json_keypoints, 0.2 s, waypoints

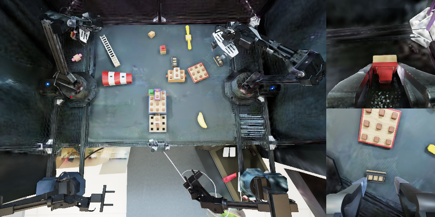R 155 -304 131, 2 5 -100, 81 58 4, 47. L 341 517 20, 5 86 -50, 100 -5 0, 30. Camera -310 -5 1035, 19 -1 -98, -1 -100 1
{"right": {"points": [152.5, -309.5, 250.4, 127.7, -323.4, 129.1, 182.0, -284.5, 132.0]}, "left": {"points": [335.3, 413.2, 80.0, 366.1, 515.6, 20.1, 316.0, 518.4, 20.0]}}

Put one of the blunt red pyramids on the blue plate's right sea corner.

{"right": {"points": [156.3, -307.2, 239.2, 126.7, -326.2, 119.5, 181.8, -286.0, 118.9]}, "left": {"points": [335.2, 409.7, 102.7, 358.9, 513.7, 44.5, 320.0, 515.6, 45.1]}}
